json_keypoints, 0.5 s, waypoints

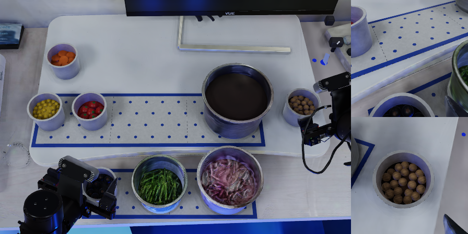R 437 -331 95, 67 24 -71, 33 -94 -1, 87. L 327 155 49, 83 -39 -39, -42 -91 1, 87. Camera -2 -2 857, 50 -2 -86, -2 -100 1
{"right": {"points": [357.3, -359.7, 179.9, 419.2, -280.1, 95.5, 455.1, -381.2, 94.8]}, "left": {"points": [227.3, 202.3, 95.9, 304.6, 106.7, 49.5, 349.8, 204.0, 48.3]}}

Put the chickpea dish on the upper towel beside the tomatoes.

{"right": {"points": [378.8, -360.9, 178.0, 437.2, -279.4, 92.9, 476.6, -379.2, 92.1]}, "left": {"points": [218.2, 213.6, 107.2, 293.7, 122.7, 49.2, 335.8, 221.9, 48.8]}}
